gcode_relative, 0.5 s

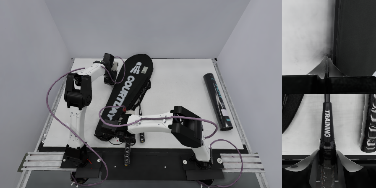R 104 72 42, 35 0 -94, 2 -100 1, 26. L 491 203 20, 38 -9 -92, -17 -99 2, 0. Camera -163 -7 854, 57 1 -82, 1 -100 -1

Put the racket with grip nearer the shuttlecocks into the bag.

T1 G91 G1 X43.4 Y-9.0 Z-5.1 A0.0 B-0.5 C-0.1 S0.0
